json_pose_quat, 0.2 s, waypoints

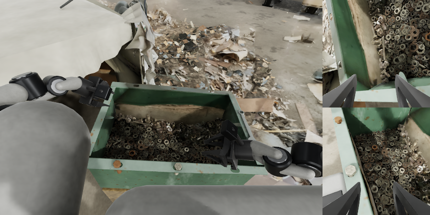R 333 -87 308, 33 82 -48, 93 -37 2, 42. L 517 265 357, 33 -52 -79, -79 31 -53, 49. Base. Camera 63 58 779, 69 1 -72, 0 -100 -1
{"right": {"position": [0.333, -0.087, 0.308], "rotation": [0.281, -0.707, -0.488, -0.428], "gripper": 0.042}, "left": {"position": [0.517, 0.265, 0.357], "rotation": [0.004, -0.490, 0.809, -0.326], "gripper": 0.049}, "base": [0.000, 0.000, 0.000]}

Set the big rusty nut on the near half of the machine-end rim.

{"right": {"position": [0.334, -0.101, 0.315], "rotation": [0.272, -0.727, -0.481, -0.407], "gripper": 0.044}, "left": {"position": [0.516, 0.260, 0.349], "rotation": [0.009, -0.525, 0.791, -0.313], "gripper": 0.050}}
